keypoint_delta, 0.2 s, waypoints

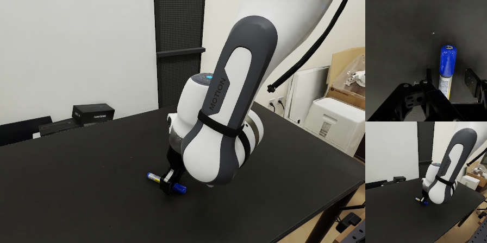R -19 488 422, -20 98 9, -48 -2 -88, 50. Camera 504, 1 54 84, 100 -2 0

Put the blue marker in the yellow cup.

R497501503503500505501501496
